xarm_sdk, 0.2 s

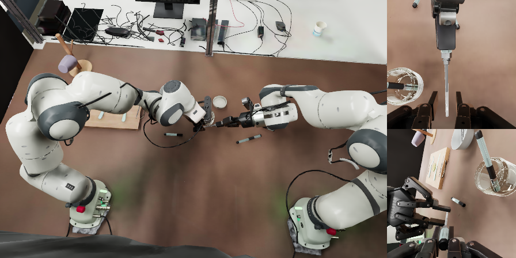R 363 -70 166, -2 89 -45, 23 -43 -87, 14. L 360 10 136, 0 -39 -92, -100 -2 1, 29. Camera -146 23 1168, 43 3 -90, 8 -100 1
right.set_servo_cartesian([362.9, -70.0, 166.2, -117.4, -11.4, 7.3])
right.set_gripper_position(136)
left.set_servo_cartesian([359.9, 9.9, 136.4, 179.5, -22.8, -88.5])
left.set_gripper_position(283)

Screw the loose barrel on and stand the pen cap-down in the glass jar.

right.set_servo_cartesian([362.5, -70.3, 166.2, -117.4, -11.3, 7.3])
right.set_gripper_position(0)
left.set_servo_cartesian([359.8, 45.1, 119.7, 179.9, -18.5, -88.7])
left.set_gripper_position(275)
